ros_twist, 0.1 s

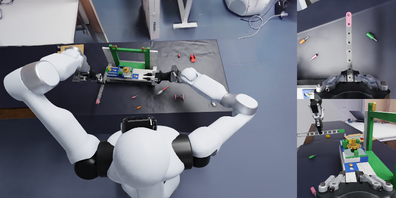R 509 -31 113, 27 90 -34, 95 -30 -3, 23. L 467 237 152, -2 -26 -97, 30 92 -25, 12. Camera -28 -21 1167, 34 -2 -94, -9 -100 -1

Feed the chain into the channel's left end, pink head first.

right_twist: {linear: {x: 0.000, y: 0.000, z: 0.000}, angular: {x: 0.00, y: 0.00, z: 0.00}}
right_gripper: {position: 0.023}
left_twist: {linear: {x: 0.057, y: 0.083, z: -0.001}, angular: {x: -0.02, y: 0.02, z: 0.72}}
left_gripper: {position: 0.000}
